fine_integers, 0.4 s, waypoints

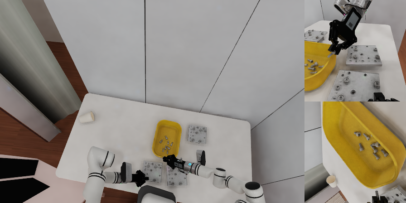R 333 -52 97, 29 81 -51, -64 -24 -74, 9. L 219 42 58, 14 -80 -59, -98 -17 0, 0. Camera 47 24 1359, 46 3 -89, 11 -99 2
33257,-5180,9707,-19036,9052,1223,859,21882,4161,5775,18191,-15265,9298,0

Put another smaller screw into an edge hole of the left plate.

31754,-4505,9329,-17961,13769,3972,0,21871,4155,5771,18199,-15268,9302,0
